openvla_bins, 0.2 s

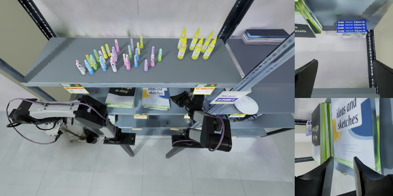R 188 3 887, -53 -49 69, 47 50 73, 31. L -461 58 693, -2 5 100, -100 -2 -2, 87. Camera 859, 1 -53 -85

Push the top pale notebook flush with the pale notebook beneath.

128 135 139 120 130 120 92 128 128 128 128 128 128 255
